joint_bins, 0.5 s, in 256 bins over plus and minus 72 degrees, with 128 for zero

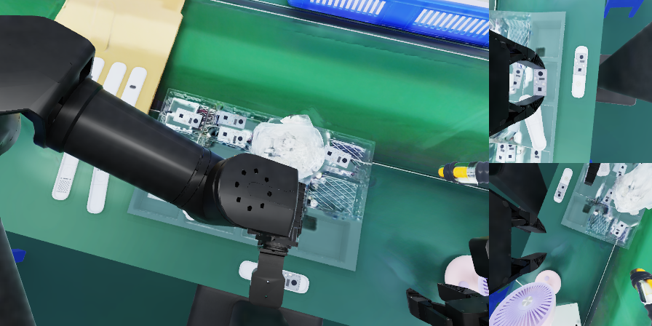R joints 68 -93 -63 -152 -153 45 -71, 215 -222 134, 16 7 -98, 37 -93 0, 49. L joints 70 146 53 -135 -6 12 -61, 265 68 54, 0 -1 -100, -8 100 -1, 64. Camera 210 111 692, 27 6 -96, 25 -97 1

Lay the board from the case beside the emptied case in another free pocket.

128 128 128 128 128 128 128 133 133 133 125 133 122 125 132 137
